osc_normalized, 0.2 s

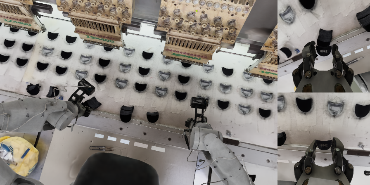R 413 -251 53, 44 3 -90, 9 -100 1, 50. L 374 239 69, 38 -15 -91, -42 -91 -2, 50. Camera 180 -44 1194, 26 6 -96, 21 -98 0

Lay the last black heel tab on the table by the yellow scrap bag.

[-0.122, -0.137, -0.005, 0.005, 0.003, 0.024, 0.24, -0.159, 0.068, -0.004, 0.009, 0.010, -0.099, 0.24]
